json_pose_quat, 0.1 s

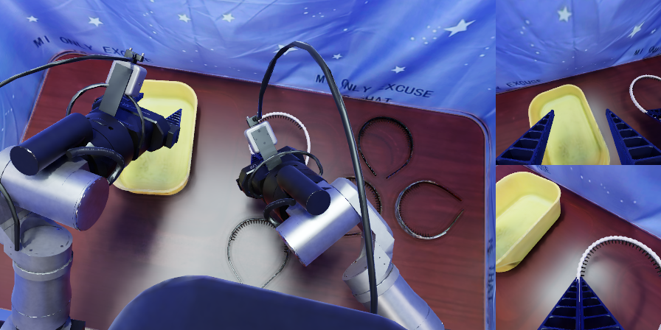R 424 37 82, 54 48 -69, 66 -75 -1, 3. L 435 207 212, 77 -15 -61, -21 -98 -2, 72. Camera 141 -9 878, 31 7 -95, 21 -98 0
{"right": {"position": [0.424, 0.037, 0.082], "rotation": [0.141, -0.861, -0.323, -0.367], "gripper": 0.003}, "left": {"position": [0.435, 0.207, 0.212], "rotation": [0.038, 0.893, -0.097, 0.438], "gripper": 0.072}}

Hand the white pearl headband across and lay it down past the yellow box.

{"right": {"position": [0.408, 0.052, 0.093], "rotation": [0.165, -0.835, -0.382, -0.360], "gripper": 0.000}, "left": {"position": [0.438, 0.188, 0.192], "rotation": [0.048, 0.900, -0.131, 0.412], "gripper": 0.032}}
